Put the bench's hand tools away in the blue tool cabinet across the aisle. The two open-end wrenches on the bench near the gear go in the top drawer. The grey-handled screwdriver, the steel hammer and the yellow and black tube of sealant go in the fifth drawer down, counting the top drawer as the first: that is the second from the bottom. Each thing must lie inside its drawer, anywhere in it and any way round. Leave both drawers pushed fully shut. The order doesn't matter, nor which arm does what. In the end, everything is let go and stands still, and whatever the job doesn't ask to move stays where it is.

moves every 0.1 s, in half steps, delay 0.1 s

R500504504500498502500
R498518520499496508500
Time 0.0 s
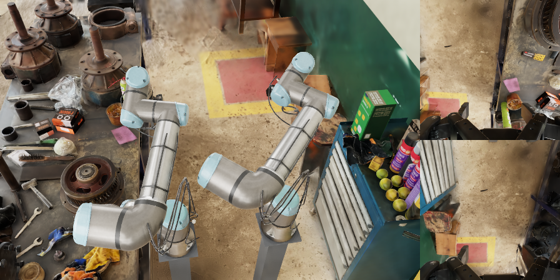C547 R576766557493589545401498487087 L436765536493588547401501483087

R497538542498492518500
R494564568496488530500
R492590592495484544500
R490612614497480556500
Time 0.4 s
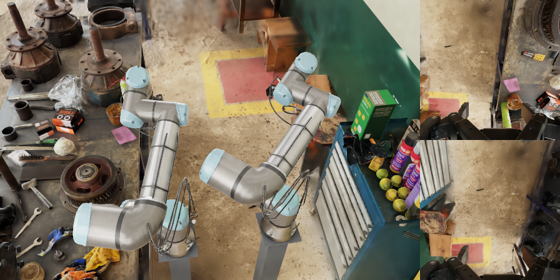C547 R575771562484588544402490483087 L436765536493588547401501483087

R488632629497480568500
R488648642502480579500
R493660648507486590500
R499666651512492596500
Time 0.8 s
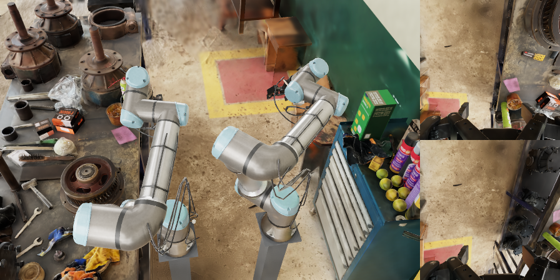C547 R574788578455580540411462475087 L436765536493588547401501483087

R510670648515502603500
R524672644519512605500
R540676634523524604500
R557678624525536602500
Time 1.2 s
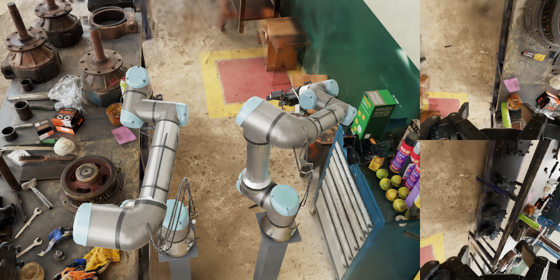C547 R575808596427551545434430472087 L436765536493588547401501483087

R575682610524548598500
R589686594523556592500
R601690575520564583500
R608692554515570574500
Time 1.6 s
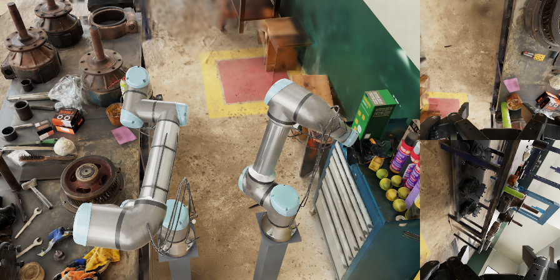C547 R583829609423515563461412474087 L436765536493588547401501483087

R609690534510572566500
R605684517505570555500
R595672502500566546500
R580652492497558538500
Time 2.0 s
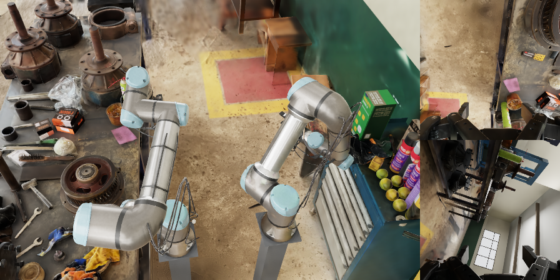C547 R596852613444494582479405479087 L436765536493588547401501483087

R564626486497548528500
R546594486498534520500
R530562490499522512500
R517536494499512506500
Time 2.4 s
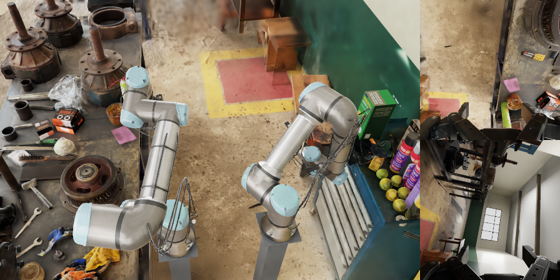C547 R603866612461489591487402483087 L436765536493588547401501483087

R508518497500506504500
R504510499
R502504498
hold
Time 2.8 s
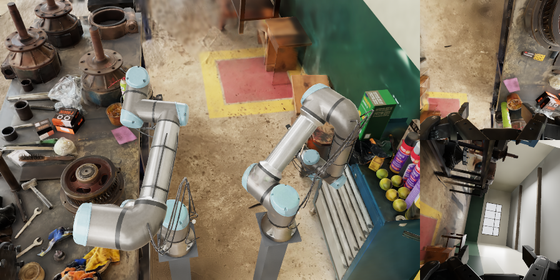C547 R604868612463489592488402483087 L436765536493588547401501483087

hold
hold
R506504503500502500500
R525516511500510502500
R552536521501520506500
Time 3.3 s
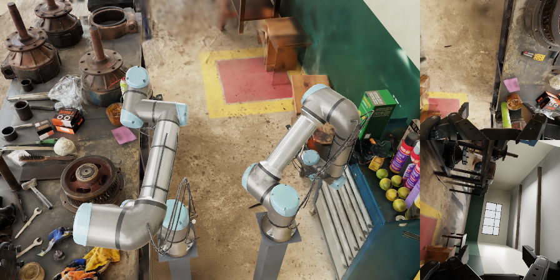C547 R605868612464489593488402483087 L436765536493588547401501483087

R587562531503532510500
R621594535504546513500
R651626533504558517500
R674660524504568519500
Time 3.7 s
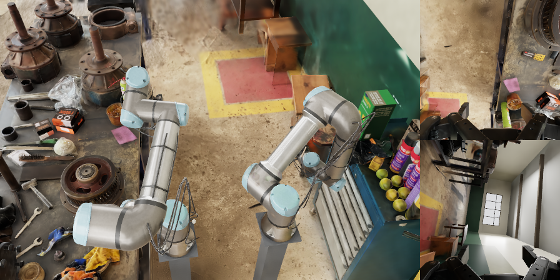C547 R618879616482486597491402484087 L436765536493588547401501483087

R691692506502578518500
R649658499500562514500
R650680477498566514500
R647700452496570516500
